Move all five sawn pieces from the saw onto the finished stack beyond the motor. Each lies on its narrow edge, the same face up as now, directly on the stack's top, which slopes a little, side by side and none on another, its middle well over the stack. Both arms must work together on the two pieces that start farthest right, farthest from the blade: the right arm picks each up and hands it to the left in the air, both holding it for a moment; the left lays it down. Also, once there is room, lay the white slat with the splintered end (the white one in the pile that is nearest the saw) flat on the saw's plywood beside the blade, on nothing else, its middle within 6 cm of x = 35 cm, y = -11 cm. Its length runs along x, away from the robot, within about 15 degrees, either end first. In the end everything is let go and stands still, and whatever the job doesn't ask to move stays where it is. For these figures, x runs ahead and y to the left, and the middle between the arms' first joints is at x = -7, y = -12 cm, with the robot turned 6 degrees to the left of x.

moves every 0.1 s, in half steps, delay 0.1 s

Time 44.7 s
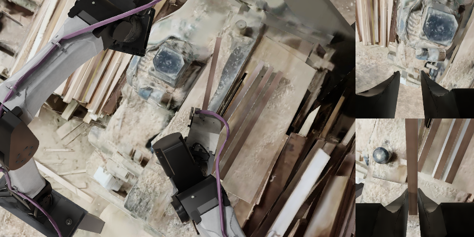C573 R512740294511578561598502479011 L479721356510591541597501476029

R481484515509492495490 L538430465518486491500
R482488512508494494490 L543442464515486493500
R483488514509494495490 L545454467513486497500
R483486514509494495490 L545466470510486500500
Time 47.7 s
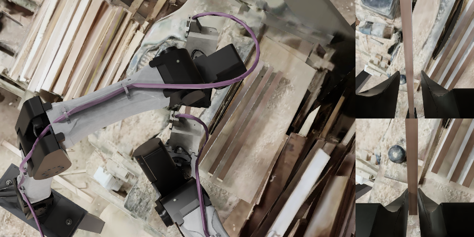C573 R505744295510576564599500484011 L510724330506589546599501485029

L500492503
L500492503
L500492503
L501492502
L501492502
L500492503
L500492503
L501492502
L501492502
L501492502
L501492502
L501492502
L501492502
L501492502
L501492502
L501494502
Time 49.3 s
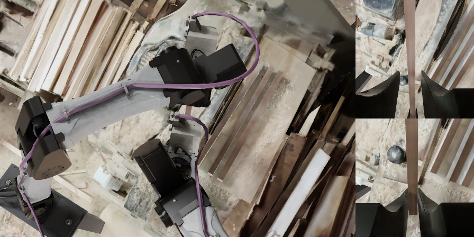C573 R505744295511576564599500483011 L509724331505588547599502486029

L501512507499500498500
L497526512497502500500
L496534514
L487544510494502505500
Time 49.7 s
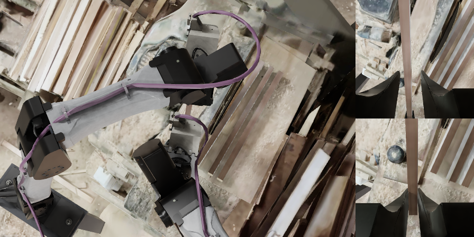C573 R505744295511576564599500483011 L511724332507587548599500486029

L488544507492502503500
L488540504492502503500
L489538499492504503500
L490536500492504503500
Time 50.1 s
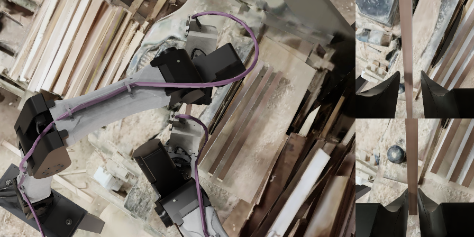C573 R505744295511576564599500483011 L511728334507587548599500486029

L490536500492504503500
L490528500492504503500
L492524493495502504500
L495520491498500504500
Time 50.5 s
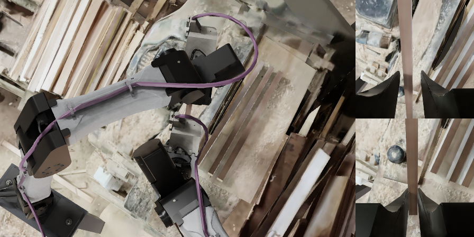C573 R505744295511576564599500483011 L511730334507587548599500486029

L495520491
L493518495
L492520493
L493518495
L492520493
L493518495
L493518495
L493518495
L493518495
L493518495
L493518495
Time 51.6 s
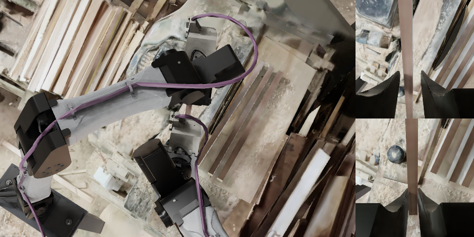C573 R505744295511576564599500483011 L510731334506587548599500486029

L496512495
L499506498
hold
hold
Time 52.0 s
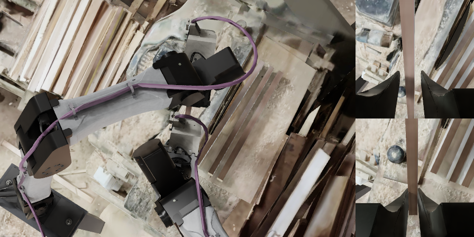C573 R505744295511576564599500483011 L510732334505588548599501486029

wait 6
L499502498498502501470
L499502498498502501470
L500502500500500500486
L500502500500500500489
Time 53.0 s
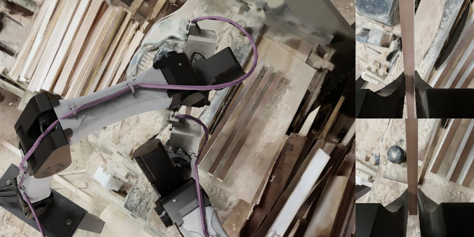C573 R505744295511576564599500483011 L510732334505588548599502486011

L499502498500500500489
L499500498500500500489
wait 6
R500498500499500498519
R500498500499500498519
R500498500500500500516
L501496502
